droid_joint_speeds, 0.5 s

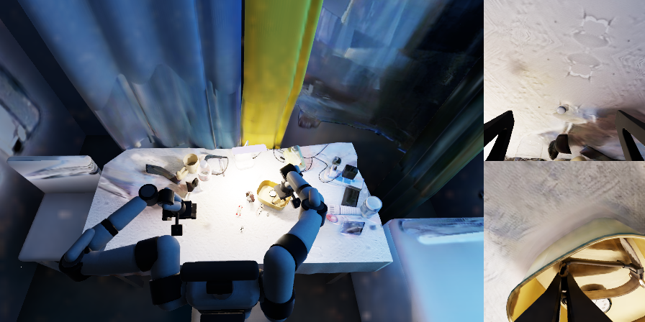R joints -59 30 -71 -55 -121 -61 17, 465 -273 35, -2 -1 -100, -42 91 0, 4. L joints -18 82 -16 -142 -21 -47 -85, 309 192 171, 0 2 -100, -4 100 2, 89. Camera -138 -41 1267, 55 -2 -83, -2 -100 1

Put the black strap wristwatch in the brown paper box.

[0.00, 0.01, 0.00, -0.02, 0.01, 0.01, -0.01, 0.82, 0.00, 0.00, 0.00, 0.00, 0.00, 0.00, 0.00, 0.01]
